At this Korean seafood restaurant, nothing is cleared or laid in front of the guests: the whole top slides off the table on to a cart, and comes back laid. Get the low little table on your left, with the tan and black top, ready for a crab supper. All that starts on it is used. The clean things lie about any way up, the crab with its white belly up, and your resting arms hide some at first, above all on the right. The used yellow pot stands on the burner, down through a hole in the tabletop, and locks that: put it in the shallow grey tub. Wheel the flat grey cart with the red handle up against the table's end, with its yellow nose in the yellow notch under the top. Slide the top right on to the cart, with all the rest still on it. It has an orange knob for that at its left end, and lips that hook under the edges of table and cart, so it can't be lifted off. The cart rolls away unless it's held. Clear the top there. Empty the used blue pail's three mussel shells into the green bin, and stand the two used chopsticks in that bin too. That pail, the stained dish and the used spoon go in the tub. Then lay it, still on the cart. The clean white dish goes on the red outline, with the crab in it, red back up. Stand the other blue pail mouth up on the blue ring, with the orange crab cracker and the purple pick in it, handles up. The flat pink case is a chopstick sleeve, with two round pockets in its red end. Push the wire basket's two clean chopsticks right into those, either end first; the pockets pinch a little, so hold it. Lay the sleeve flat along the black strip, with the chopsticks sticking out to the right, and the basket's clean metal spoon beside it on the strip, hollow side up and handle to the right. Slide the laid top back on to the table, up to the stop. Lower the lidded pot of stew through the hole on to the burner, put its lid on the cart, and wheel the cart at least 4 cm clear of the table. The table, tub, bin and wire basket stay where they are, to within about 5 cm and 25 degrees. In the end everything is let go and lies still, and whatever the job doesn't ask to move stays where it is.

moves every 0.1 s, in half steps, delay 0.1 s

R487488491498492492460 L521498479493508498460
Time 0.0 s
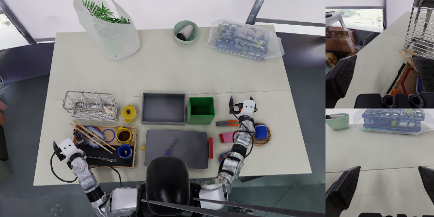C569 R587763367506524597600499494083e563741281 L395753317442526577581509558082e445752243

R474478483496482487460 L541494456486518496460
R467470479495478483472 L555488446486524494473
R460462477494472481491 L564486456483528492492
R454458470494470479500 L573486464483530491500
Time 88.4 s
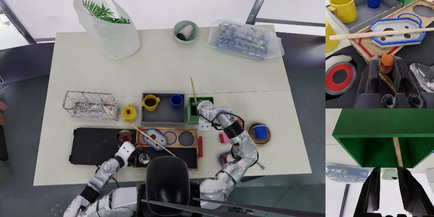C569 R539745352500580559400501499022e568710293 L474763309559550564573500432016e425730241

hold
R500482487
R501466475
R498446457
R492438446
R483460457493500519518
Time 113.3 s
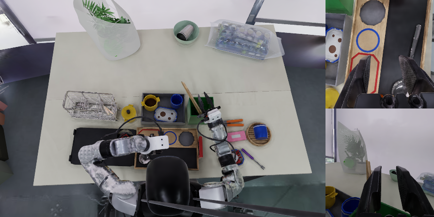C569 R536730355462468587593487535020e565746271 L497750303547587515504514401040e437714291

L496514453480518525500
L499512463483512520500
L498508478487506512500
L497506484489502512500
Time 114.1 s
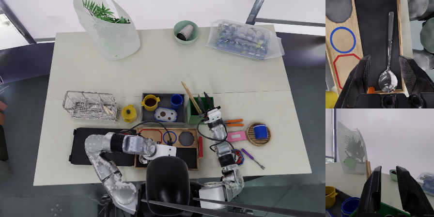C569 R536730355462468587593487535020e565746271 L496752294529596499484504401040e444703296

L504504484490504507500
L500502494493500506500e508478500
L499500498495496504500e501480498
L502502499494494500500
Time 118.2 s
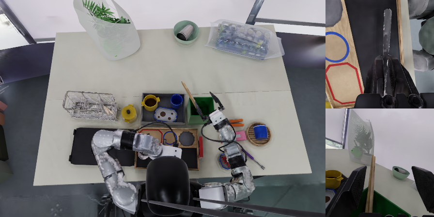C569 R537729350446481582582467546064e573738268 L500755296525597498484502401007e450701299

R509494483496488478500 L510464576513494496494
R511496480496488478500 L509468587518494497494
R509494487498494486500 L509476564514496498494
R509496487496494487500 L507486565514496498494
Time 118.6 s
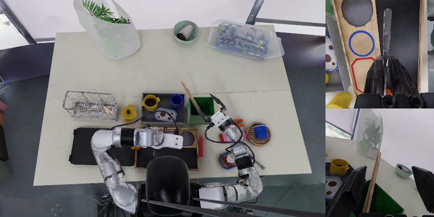C569 R538729347439491578574458553064e577733266 L501751308526596506488509401007e451698299

R512500484495492483500 L509490572515496495494
R515502481494490479500 L512490590520494496494
R513500488498492486500 L511490566516496497494
R513500488498492486500 L510492568516496497494
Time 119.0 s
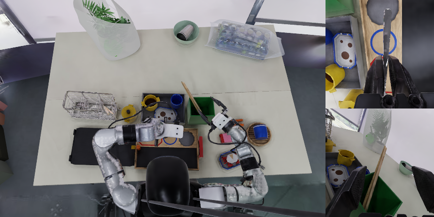C569 R539730344433502574565452559064e579729264 L502751320526596513491516402007e453698299

R516506485495492483500 L510494574516496497494
R519510480494490479500 L512496590520494496494
R515504487496494487500 L507494567513496496494
R515504487496494487500 L505510559513496496494
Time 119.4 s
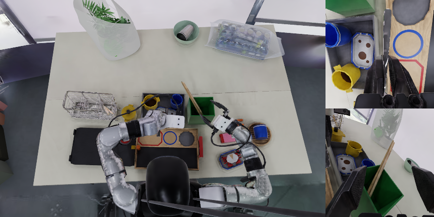C569 R540733340429513569555448565064e581725263 L504752332527594521494524403007e456700301

R518508482495492483500 L506528561513496496494
R521512479494490479500 L508538571516496497494
R517506487496494487500 L506520557514496498494
R522510481494492479500 L504528543512496498494
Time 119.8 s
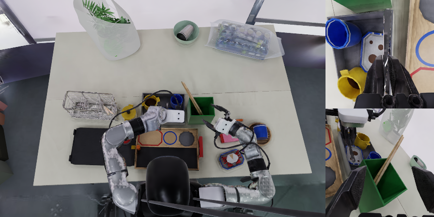C569 R542735336427523564545445571064e582721262 L505760340527593527496529404007e459706302

R529518472490488472500 L503546532510498497494
R535522464485484465500 L503558524506500498494
R537522462483484465500 L502554520506500498494
R541522461483484465500 L502528514506500498514
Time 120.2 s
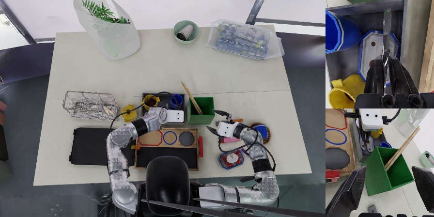C569 R546740330427544553526446580064e583716260 L505771343527592528497530405008e461711302

R542518460484484467500 L502504512506500498511
R544518460483484465500 L501498504502500499507
R546518459482484466500 L504496499
R546518459482484466500 L502498499
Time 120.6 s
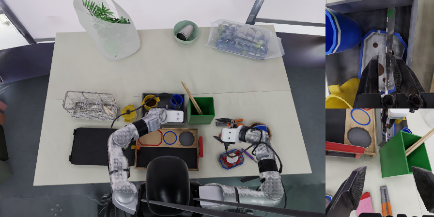C569 R553745321433564537505454588064e583709260 L505772345527591532498534406017e462714302

R549520460480486466500 L502498499
R551522460479486465500 L504496499
R555522459479486465500 L502498499
R556526456477488465500
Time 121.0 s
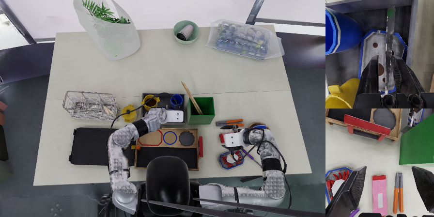C569 R560750312445581520486468594064e583705260 L505772345528591531498533406017e462714302

R556526456478488467500
R553524461478490469500
R550524464479490473500
R545522470482494476500
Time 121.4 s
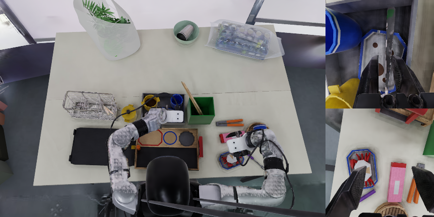C569 R568754305459591504473483595064e582702260 L505772345528591531498533406017e462714302

R532514480489498484500e495486506
R528512481490500486500e495484506
R525510484490500488500
R521510487493500490500
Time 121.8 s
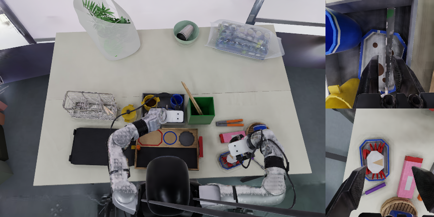C569 R571757302467594497469492595064e582701261 L505772345528591531498533406017e462714302

R524508489492500488500
R523508487493500490500
R522506489493500490500
R521508487493502490500
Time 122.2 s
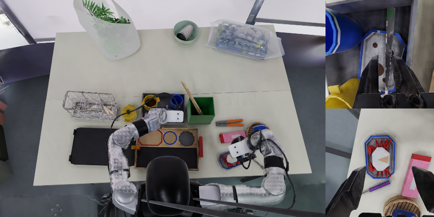C569 R573758300472596492466497594064e582701261 L505772345528591531498533406017e462714302

R520506490495502491500
R517504495496504493500
R513500500
R511500501e497494503
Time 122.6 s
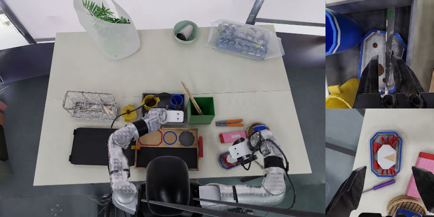C569 R574759299475596491465500594064e582701261 L505772345528591531498533406017e462714302

R512500498
R508500500
R506500500
R505498503
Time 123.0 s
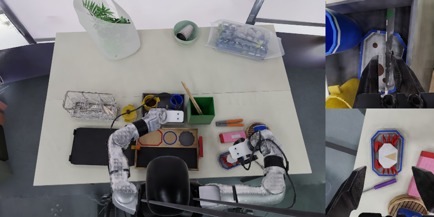C569 R575759298476596489466502594064e582701262 L505772345528591531498533406017e462714302

R503496503
hold
hold
hold
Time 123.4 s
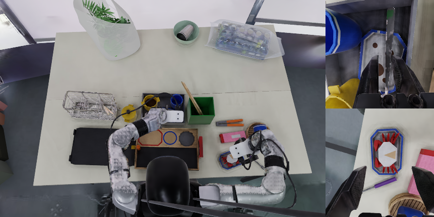C569 R576759298476597490467502594064e582701262 L505772345528591531498533406017e462713302

hold
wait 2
R495526497500498500500 L496482493
R491546497 L493470490
R492554494499496498500 L490466488
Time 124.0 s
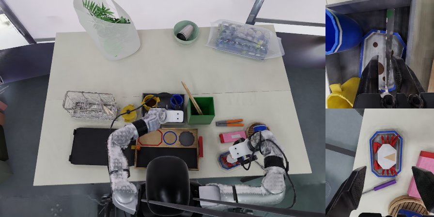C569 R574762298474596490466501594064e582703262 L504770344528591531497533406017e461712302

R496542493 L490470488
R498532494 L488472489
R499524496 L490474488
R498518499 L491478492
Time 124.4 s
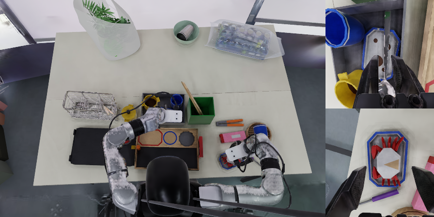C569 R574768297475596490466501594064e583707261 L503765342528591531497533406017e458708302

R498514499 L494480493
R498514499 L493482496
R498514499 L493484496
R498514499 L493484496
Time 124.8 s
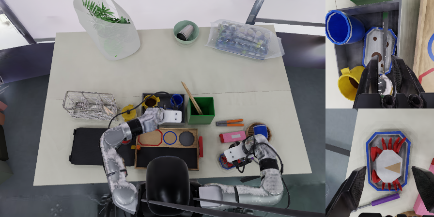C569 R573771297475596490466501594064e583709261 L502761341528591530497533406017e456706301

R498512499 L493486498
R500508500501498498460 L494490500
R500504500501498498460 L496494501
R500502500499498498460 L497496503
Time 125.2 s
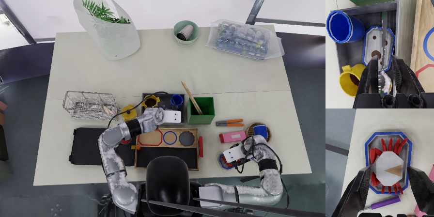C569 R573772297476597490466501594038e583710261 L502760340528591530496532405017e455705301

R501502498499498498464 L497498505
R502502499500498500464 L497498505
R499502498500500500464 L497498505
L497498503
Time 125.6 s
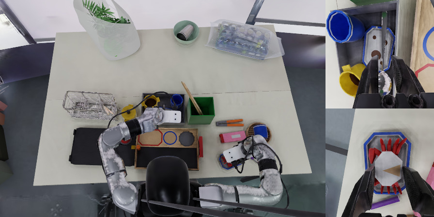C569 R573772297476597490465501594038e583710261 L502760340528591530497532405017e455705301

hold
hold
hold
hold
R499476498 L497452490498502486540
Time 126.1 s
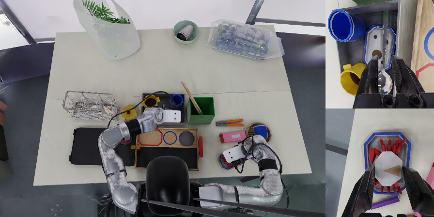C569 R573772297476597491466501594038e583708261 L501760340528591531497533406017e453703300

R498450499 L494404481496504472540
R479440508500502513490 L501392475495508468525
R458442521502502527490 L512408469495512468506
R449452517499504532490 L510420472495512470500
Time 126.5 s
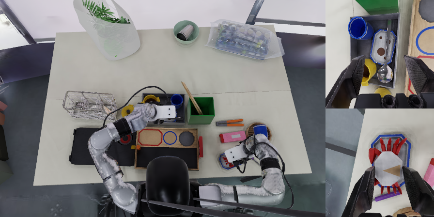C569 R570765296471595488465502594038e583704261 L499743338542586529502531405057e447699297

R468466512500504521490 L507446481496508480500
R458462513498506528490 L506448477496510474500
R442452517496508537490 L502442472494510464500
R428442519495510545490e499500511 L499442467493510456500
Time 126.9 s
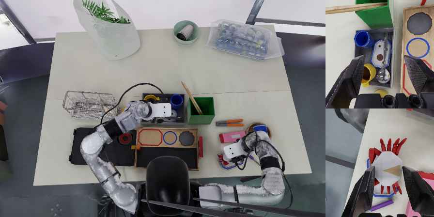C569 R563758298455589486468499595038e583705262 L498733335556578526504529404057e441697292

R428440517493510546490e499496511 L504450463493512454500
R452460508495508531490 L507470473495510468500e474526483
R452462506493508533490 L509474474497510468500e476530484
R443456511494508537490 L505476474497510463500
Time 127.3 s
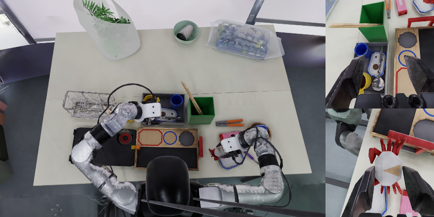C569 R553751300437576486474496596038e582706263 L498727331573565520506523403057e434700287

R453462512496506530490 L501478481500508471500
R453458512495506531490 L505480475499510467500
R443450513494508537490 L502486472497510461500
R453458512496506530490 L501490477495508470500
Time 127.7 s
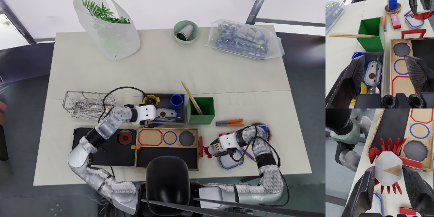C569 R544745301423562485478496597038e583707264 L496726327585550517508519402057e430705284

R452456512497506532490 L503484476499510467500
R442448517499508538490 L500486473497510461500
R456456513498506530490e498496509 L498490480497506470500
R454454514499506532490e498498509 L499484477499508467500
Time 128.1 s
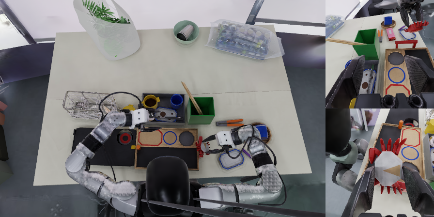C569 R536738303412546486482495598038e583709265 L496725324593534513508516402057e428709280

R445450512494506537490 L498486473497508461500
R455460509496506530490 L496492478497506470500
R453456510495506531490 L496484480499506467500
R445450512494508537490 L495488475497508461500
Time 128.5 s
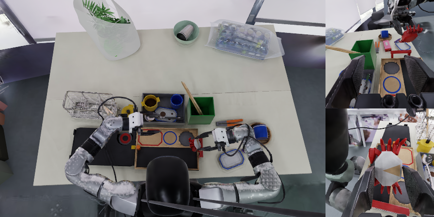C569 R528733304405530489487496599038e582711266 L496724321598517510507513401057e426713278

R457458511496504530490 L494492481495506468500
R455456509496506530490 L494488481497506468500
R445448512496508537490 L491488478497506461500
R457456509496504530490 L492492481497506468500
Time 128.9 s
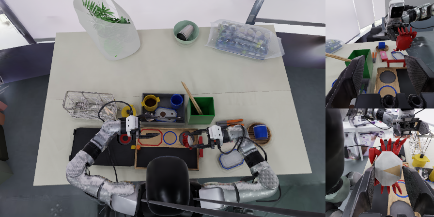C569 R519726306401510492492497600038e582715268 L495723317600497506506508401057e426718276

R457456509496504530490 L492488481497504468500
R455456511495506533490 L492490479497506468500
R458458506496504530490 L492494479495506470500
R464462506497504526490 L493492483496504474500e505536488
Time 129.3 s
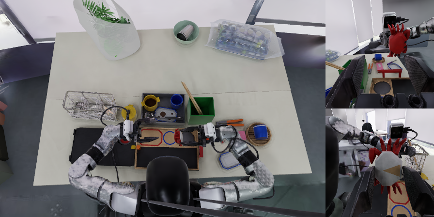C569 R511720307400492495495499600038e580720270 L494722314598479503504506400057e427724275

R468466505498502521490 L492496486497502476500e507534488
R470466503498502521490 L494496485498504478500
R476472503499502517490 L494494487499504482500
R480474502500502515490 L495496489495502485500
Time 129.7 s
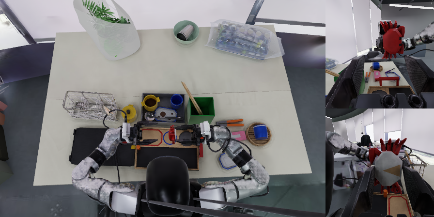C569 R507716308402481498498501600038e579724272 L493721312595468501503504400057e428728274

R482476501502500512490 L495498491496502487500
R489480499503500510490 L494498487497504482500
R493486498502498506490 L493498483495504476500
R497488497 L490500482494504473500
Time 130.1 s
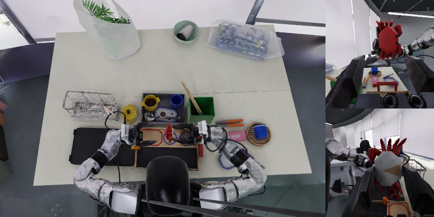C569 R505715309403477499499502600038e578726273 L492721310591459501502503400057e429731273

R497488497 L491498484495504475500
R497488497 L495498489495502485500
R497488497 L496500493498500492500
R499490498 L498502494
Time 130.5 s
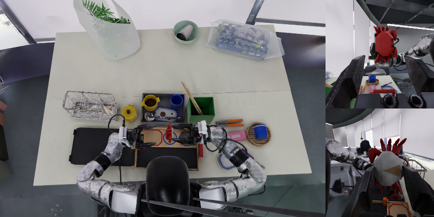C569 R504714309403476499498502600038e578726273 L491721309587451500501501400057e430734272

R499494498 L500500494
R500496500 L500502494
L500502494
L501500496
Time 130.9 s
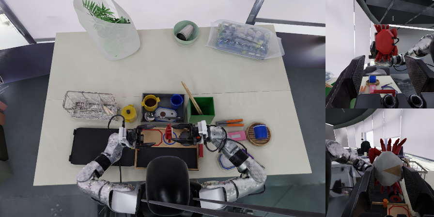C569 R504713309403475498498501600038e578726273 L491721309587450501502501400057e430734272

hold
hold
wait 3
L527486498497504497500
L553468497494506495500
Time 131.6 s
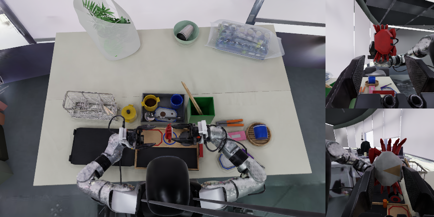C569 R504713309403475498498501600038e577726273 L492720309585448501501500400057e431735273

L565462495497508497500
L560468492
L536484495499502502460
L518496497501500504460
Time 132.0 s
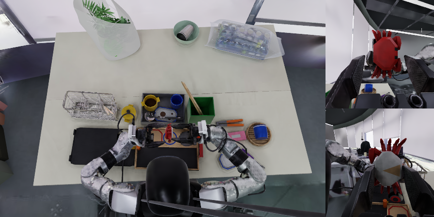C569 R504713309403475498498501600038e577726273 L501714308584446500498497400043e433735276

L508500498501500504460
L505500496503502503464
L505502496503502503464
L505502496503502503464
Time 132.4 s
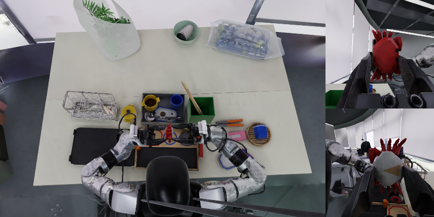C569 R504713309403475498498501600038e577726273 L502713308584446500498497400038e433735276

L506502498
L506502498
L503502497
L503502497
L503502497
L503502497
L503502497
L503502497
L503502497501502502514
L503502497
L503502497
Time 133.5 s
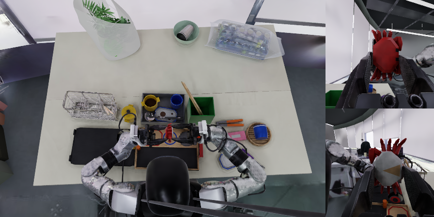C569 R504713309403475499498501600038e577726273 L502714308585447500498497400049e433735277

L500498500502500499491
L500498500502500499490
L500498500500500500495
hold
